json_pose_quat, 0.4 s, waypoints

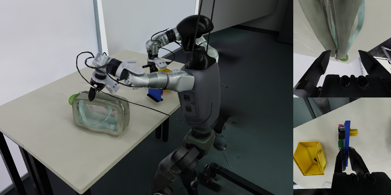R 265 -56 142, -13 7 -99, 31 95 3, 8. L 326 302 187, 38 4 -92, -31 95 -8, 69. Camera -434 949 760, 51 -69 -52, -80 -60 0
{"right": {"position": [0.265, -0.056, 0.142], "rotation": [0.068, -0.156, -0.985, -0.024], "gripper": 0.008}, "left": {"position": [0.326, 0.302, 0.187], "rotation": [0.194, -0.161, 0.968, -0.011], "gripper": 0.069}}

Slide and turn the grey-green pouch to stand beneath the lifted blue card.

{"right": {"position": [0.261, -0.070, 0.176], "rotation": [0.051, -0.298, -0.948, -0.101], "gripper": 0.000}, "left": {"position": [0.339, 0.308, 0.152], "rotation": [0.193, -0.160, 0.968, -0.008]}}
